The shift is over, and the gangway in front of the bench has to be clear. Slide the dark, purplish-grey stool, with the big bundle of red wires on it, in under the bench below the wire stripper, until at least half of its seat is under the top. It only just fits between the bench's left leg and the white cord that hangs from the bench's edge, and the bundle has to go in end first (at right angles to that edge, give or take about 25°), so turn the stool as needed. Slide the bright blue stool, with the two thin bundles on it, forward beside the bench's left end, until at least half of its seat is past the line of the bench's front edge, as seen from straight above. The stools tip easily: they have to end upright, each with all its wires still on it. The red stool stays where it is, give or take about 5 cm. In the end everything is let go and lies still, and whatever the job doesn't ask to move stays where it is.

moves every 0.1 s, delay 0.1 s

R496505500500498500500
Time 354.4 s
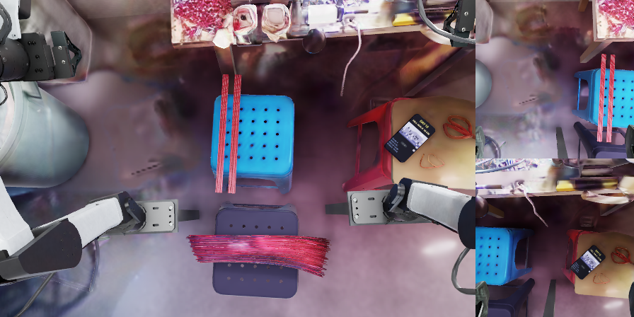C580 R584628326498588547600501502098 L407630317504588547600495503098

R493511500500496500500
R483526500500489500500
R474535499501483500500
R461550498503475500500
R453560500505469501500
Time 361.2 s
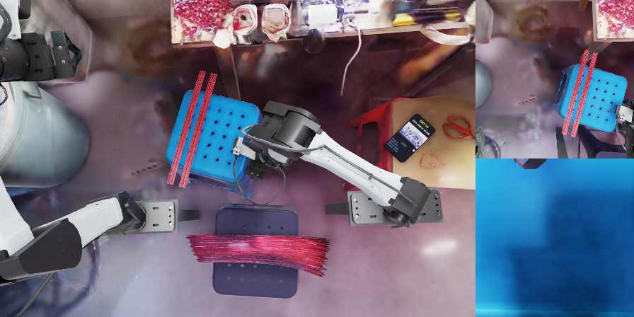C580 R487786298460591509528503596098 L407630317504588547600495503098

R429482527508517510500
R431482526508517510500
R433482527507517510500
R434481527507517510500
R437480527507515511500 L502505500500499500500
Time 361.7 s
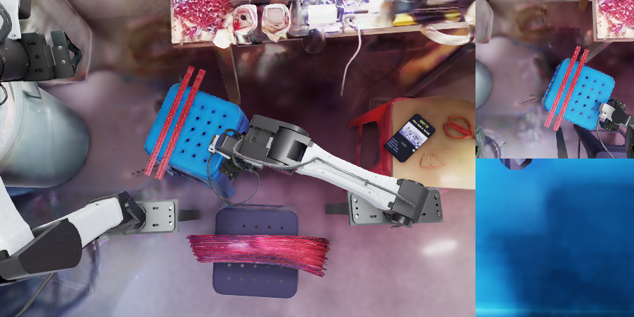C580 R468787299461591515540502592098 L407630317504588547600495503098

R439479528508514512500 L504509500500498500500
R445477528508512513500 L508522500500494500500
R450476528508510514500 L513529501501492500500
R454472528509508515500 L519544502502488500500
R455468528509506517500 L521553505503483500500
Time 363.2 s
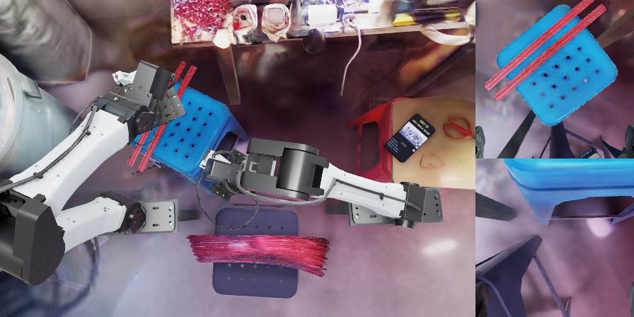C580 R470761276465592516548503587098 L433697311485593534590498544098

R513476412496522508500 L522563503508475499500
R509476415495524510500 L522564501508475499500
R508480414495525510500 L522564500508476499500
R514486412494526509500 L522564498507476499500
R518493410494526508500 L523564498507476498500
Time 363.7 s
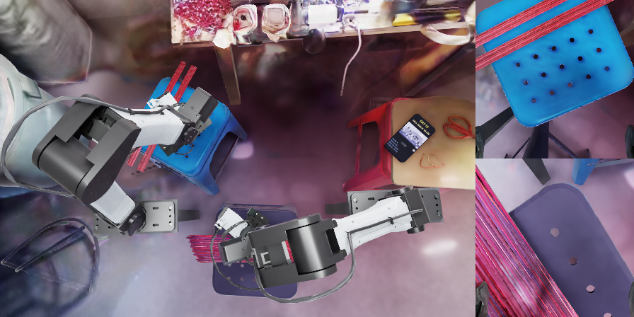C580 R482758233467594512557510581098 L443727307476593528577500564098

R519498409493526507500 L525563499507477498500
R521507409494526506500 L523560497507478498500
R529518414495526504500 L519558493505479500500
R532525423496525502500 L513548492503482500500
R532526430497524502500 L509541490502484501500
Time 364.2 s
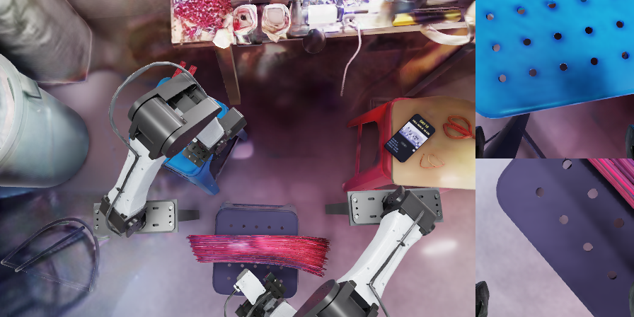C580 R493761187466594505569521569098 L454753305472593526560496580098

R521519454499521503500 L502527489500488502500
R511512473501518504500 L499519489499491502500
R501505497504514504500 L494510489498494503500
R493502509505511504500 L492506489497496504500
R490499513505508505500 L491504489497498504500
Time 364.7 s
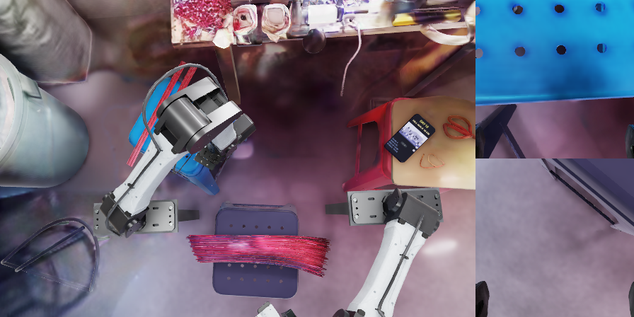C580 R504768166469595504579523557098 L458763305472592526550492586098

R489499511504506505500 L491503489496499504500
R488498509504505506500 L490503488496499505500
R488498508503505506500 L489503488496500505500
R489498507503504505500 L490502489496500505500
R492499505502502504500 L491501491497500504500
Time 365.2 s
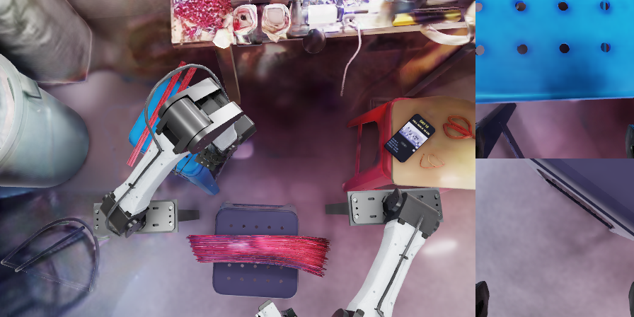C580 R503768168468594508581523554098 L457763304471592525549492587098

R495499502 L493499494498500503500
L496499497
L497500498
L498500499
hold
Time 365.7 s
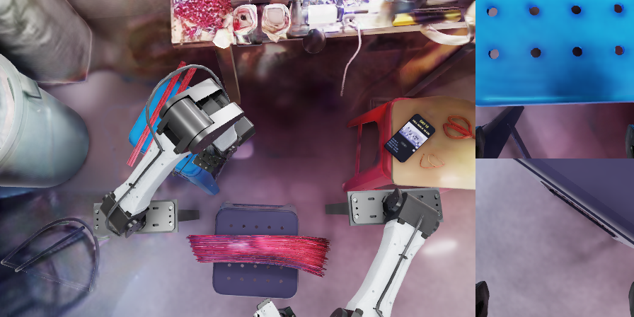C580 R501768169465593511581524553098 L456763302468592523549496587098

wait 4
R499516499 L510516498500499496500
R498532499499499500500 L520531495499497493500
R499550502 L518549498500498494500
R500560507500499498500 L513556503501499495500
R497550510500498497500 L504547507502499497500
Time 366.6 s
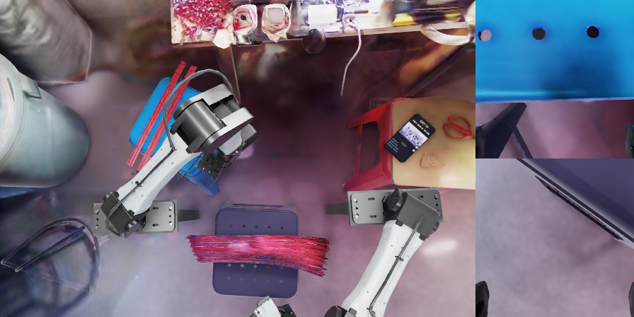C580 R501779169465593511581524553098 L457774299468592521549498587098

R492536510499498497500 L498536509503499498500
R492515523504498496500 L493515511503499500500
R496506539509499495500 L489502513504499502500
R510509561518501492500 L486495513504500504500
R521513581527503489500 L487495511504501505500
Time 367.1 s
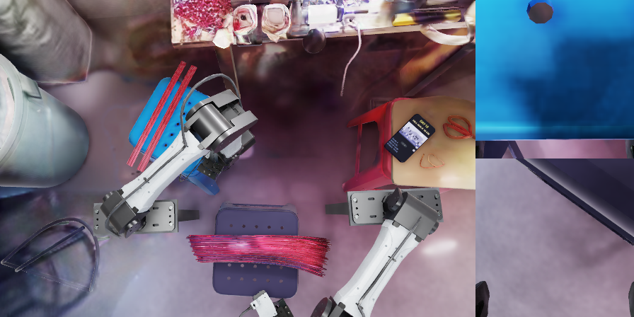C580 R498788168465593506581527552098 L454785299466592520548498588098

R525511593531506487500 L486495510504503505500
R531510606535509484500 L482495512505505507500
R535508609535508483500 L478495516506507506500
R539506608534506481500 L474495521507509506500
R544503609533506480500 L467495524507511506500
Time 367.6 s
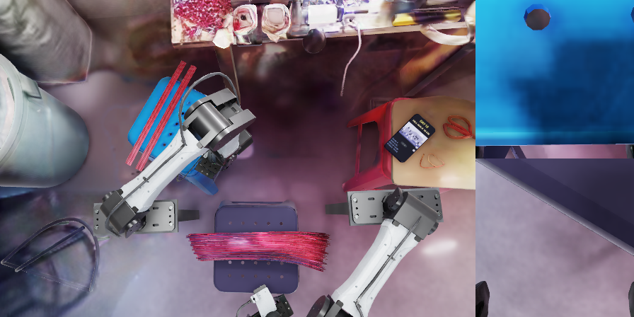C580 R498788175469594512585522547098 L452785300467592522550498587098

R546501608532506478500 L463496528507513505500
R543498606529506479500 L460496531507514504500
R538496601526506480500 L458497533507515502500
R530493598523506484500 L457495536507516502500
R522491593520506488500 L458494540508516502500
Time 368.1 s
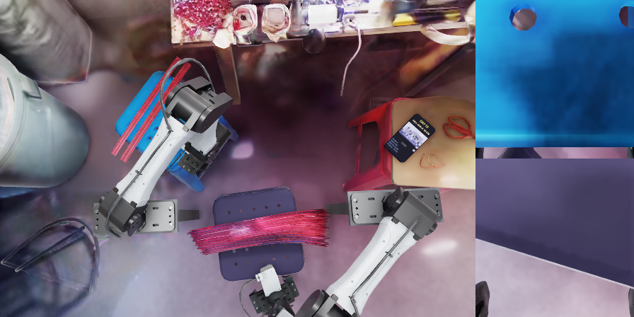C580 R505788194483595524591506540098 L438785303469592524559498581098

R514489589517504494500 L459493544509516502500
R506488584515502499500 L460492547510516502500
R499487578514499502500 L461489556512517502500
R493486573513497503500 L462487566515517502500
R488485569511496505500 L461483574517517502500
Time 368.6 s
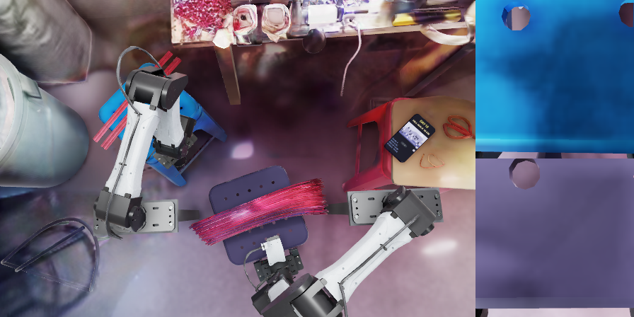C580 R509788216491595530594499533098 L419786308472593525568501573098

R487485569511495505500 L459479578518516502500
R489487571512492505500 L457479576517516503500
R490489570513489504500 L455478576516516503500
R490490567512487504500 L453476578517516503500
R489491565512486504500 L452474580517516503500
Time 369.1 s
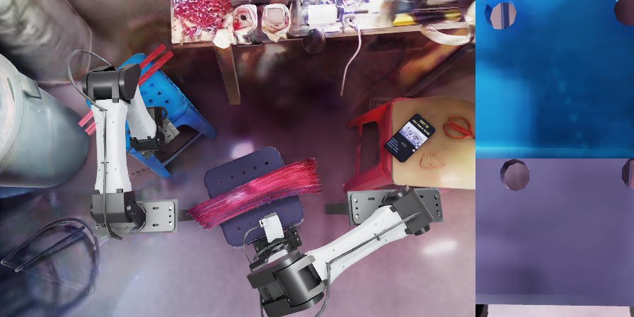C580 R508788233487596527592502538098 L403787316477594526577501564098

R483490563511485505500 L451473580517516504500
R477489560510484506500 L450473580517516504500
R469487559510484508500 L451475578516515504500
R462486557510483510500 L452476575516515504500
R451482557511483513500 L455475574516513504500
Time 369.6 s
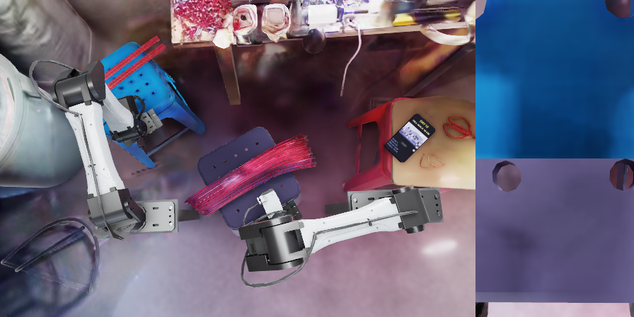C580 R508787252486596525587500550098 L389789326483595528584499555098

R442479557511483516500 L457474571517512505500
R432478559511483518500 L461472568518510505500
R424476561512482521500 L464470564518508506500
R422476562512483521500 L471470555517505506500
R421476563512483521500 L477470548517502507500
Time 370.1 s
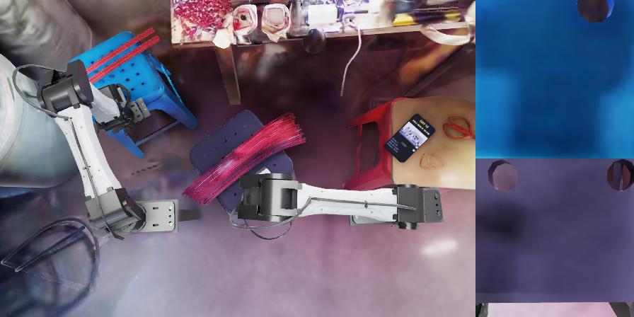C580 R505787269485596523579497561098 L379788337486594531588498548098

R421475559512485522500 L482471541515502506500
R422474556511486523500 L484472536514501505500
R426474548511489523500 L490471525512501503500
R430473542510491523500 L496470514510501502500
R441472529509494521500 L501454505507501501500
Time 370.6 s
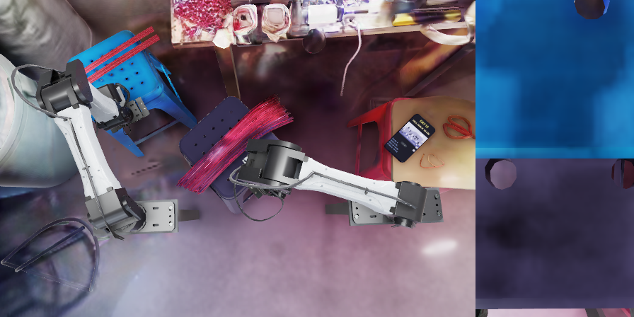C580 R499788284481595523573498569098 L379787336486594531588498547098

R450472519507496519500 L502439502506501501500
R472474505503497512500 L504430512509509502500
R493477494500498505500 L506429522513518502500
R511465484497498499500 L524452519513538501500
R526455477495499494500 L542473511511556500500
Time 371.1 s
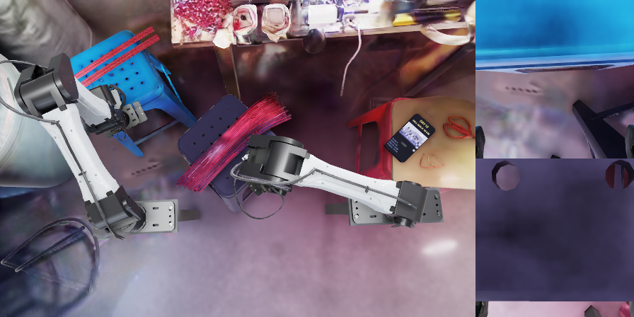C580 R500786285479595523572499570098 L384770328489595529591498541098

R512442475496504498500 L553487503511569499500
R489435479498510504500 L557489501512576498500
R459452478500525510500 L555489499514579497494
R441472476502539512500 L554490495514580497494
R439489468501549512500 L553492485512581496494
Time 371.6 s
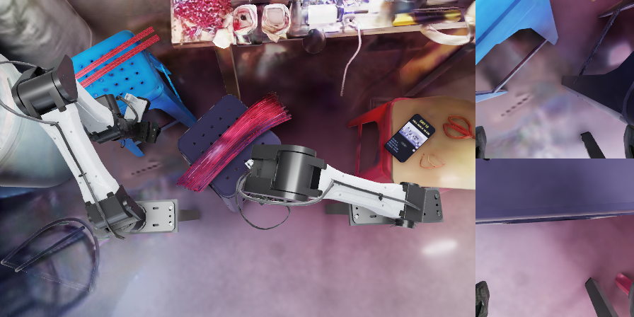C580 R499768276483596523578499562098 L402768320518595527593492464095

R450496464500555509500 L553493477510581495500
R467501463500558506500 L548495471508579494500
R479506463499559503500 L544495469508577493500
R495505472500549500500 L534496474507562493500
R505503482501539498500 L526496477505547493500
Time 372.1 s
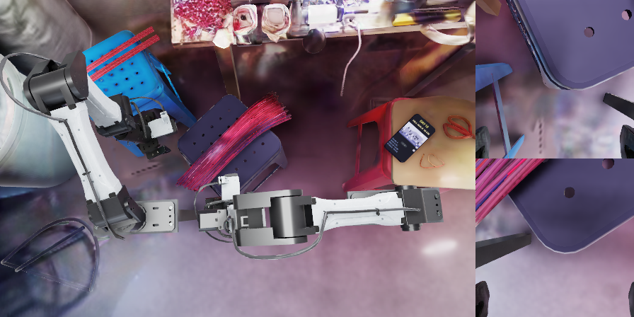C580 R469766259481593532598517509098 L418768310536593502526492404091

R517501496502526496500 L517496487504529493500
R520502503502516495500 L510496496504516494500
R518501505502509496500 L507496503504508494500
R512500504502505497500 L506497505504505495500
R509500503501502497500 L506497505503503495500
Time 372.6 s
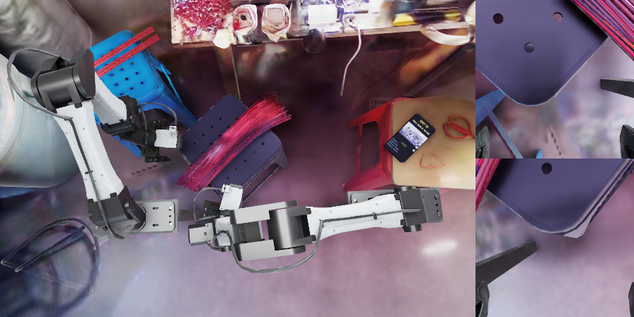C580 R470767255491593536597516484098 L422768305537592491495492400091

R508500503501501497500 L506497505503502495500
R506500502 L505497505503501495500
R504500502 L504498503502500496500
R503500501 L503498502
R502500501 L501499502
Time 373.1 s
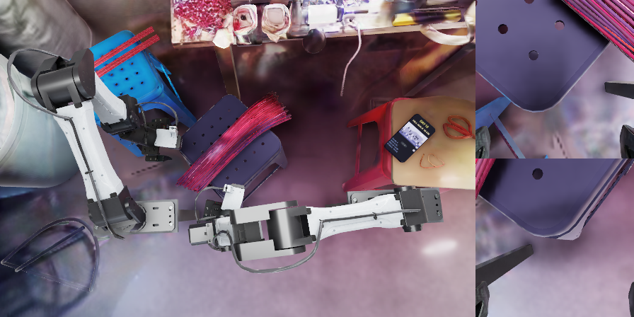C580 R471767255493593537597514483098 L424767306540591492492495400091

hold
hold
hold
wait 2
R497513508502499501500 L498514507501498500500
R494527516504498502500 L497528514502497500500
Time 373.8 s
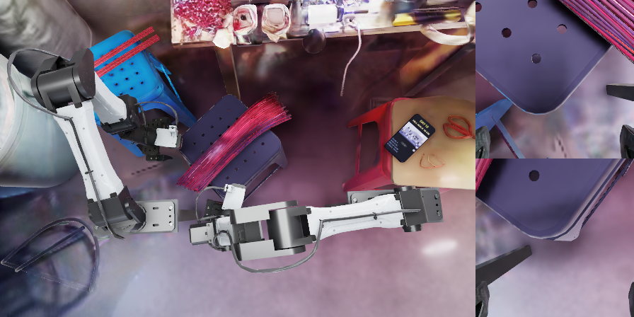C580 R472767256494593537598514483098 L424767306541591492492495400091

R495545522505497501500 L498546515502496499500
R494555524506496501500 L500554514502495499500
R494546521505496501500 L506546509502495497500
R492533518505496501500 L512534506501496496500
R504517522505498497500 L518514500500497495500
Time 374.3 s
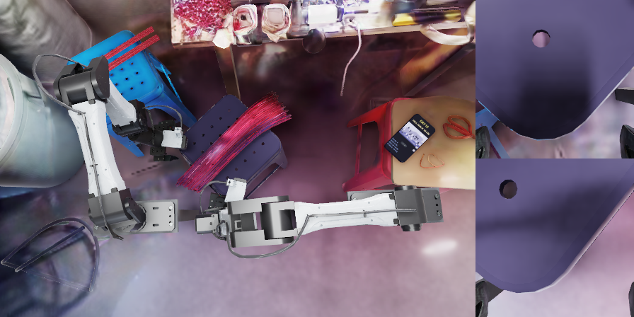C580 R473785263494591542598514485098 L425786309543590493494495400091

R508504525505500495500 L523502492497499494500
R518499523505501492500 L522496481494500494500
R526499522505503490500 L519495472491500493500
R534497524507503487500 L524494462488499491500
R542495527509502484500 L530493454485498488500
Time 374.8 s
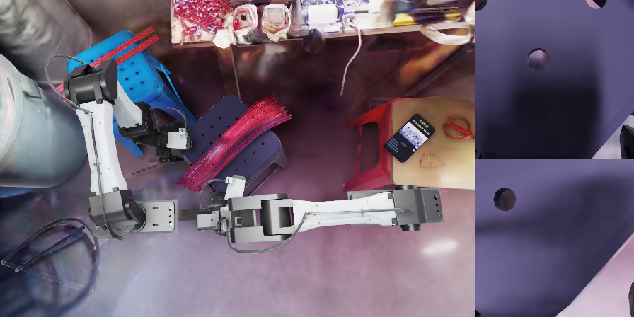C580 R472787265493590543599513488098 L428788308546589492496494400091

R546493527510500482500 L535493455486496486500
R550491527510499481500 L540493456487495483500
R550491527512497482500 L543493459489493483500
R548491526513496484500 L545493461490491482500
R549492527513494489500 L545495463491489487500
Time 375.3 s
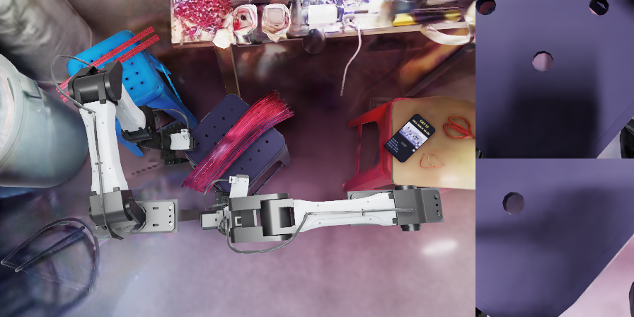C580 R479786266498589545600505494099 L434788307552585496503494400091

R548492528514493494500 L544497466491488491500
R552494525509492496500 L547496468492488493500
R552496523504491497500 L547495472493488493500
R550496523500490498500 L546495476493488493500
R549498524498490498500 L544494480494488494500
